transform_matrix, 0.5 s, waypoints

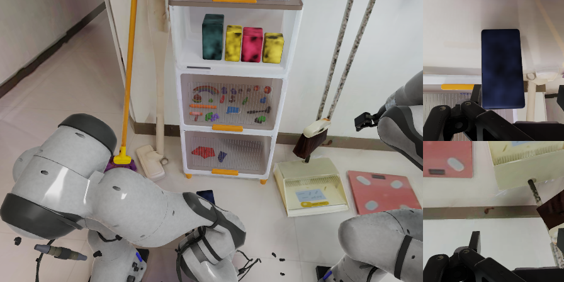R 350 -432 408, 50 1 -87, -1 100 0, 88. L 115 96 109, 82 22 -53, -24 97 4, 89. Camera -424 30 1002, 74 7 -66, 9 -100 1
right matrix: -0.867 -0.012 0.499 0.350 -0.010 1.000 0.006 -0.432 -0.499 0.000 -0.867 0.408; gripper: 0.088
left matrix: -0.522 -0.243 0.818 0.115 -0.098 0.969 0.225 0.096 -0.847 0.037 -0.530 0.109; gripper: 0.089

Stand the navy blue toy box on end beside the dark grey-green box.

right matrix: -0.867 -0.012 0.499 0.350 -0.010 1.000 0.007 -0.432 -0.499 0.001 -0.867 0.408; gripper: 0.089
left matrix: -0.360 -0.229 0.904 0.112 -0.085 0.973 0.213 0.082 -0.929 -0.001 -0.370 0.098
